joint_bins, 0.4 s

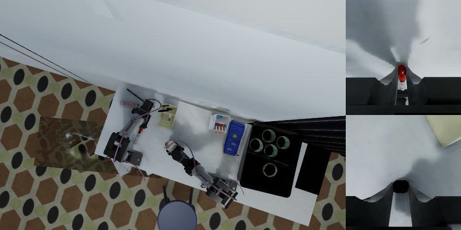R joints 70 97 36 21 4 3, 143 48 19, 33 69 -64, 91 -43 1, 26. L joints -11 100 54 -51 1 -4, 208 265 12, -13 0 -99, -11 -99 1, 13. Camera 251 63 1471, 6 2 -100, 28 -96 -1

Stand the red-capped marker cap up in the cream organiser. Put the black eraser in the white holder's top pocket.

122 68 149 42 147 144 62 118 73 126 115 123 113 23
